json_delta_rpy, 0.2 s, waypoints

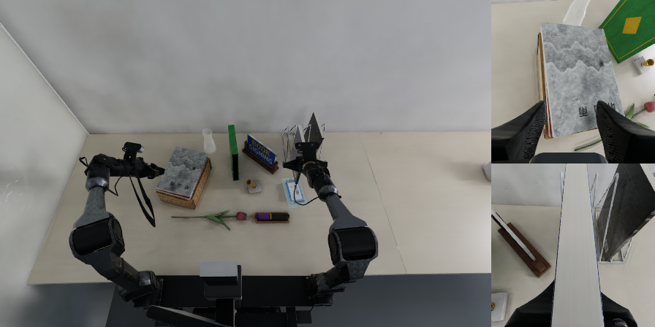R 447 -262 188, 72 2 -69, 2 -100 -1, 12. L 398 301 203, 41 -47 -78, -40 -86 30, 55. Camera -100 -24 1043, 53 -2 -85, -2 -100 1

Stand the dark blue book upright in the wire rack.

{"right": {"position": {"x": 22.2, "y": 2.2, "z": -3.3}, "rotation": {"roll": -0.1, "pitch": -1.5, "yaw": 0.5}, "grip": 0.00}, "left": {"position": {"x": 0.0, "y": -0.1, "z": 0.0}, "grip": 0.56}}
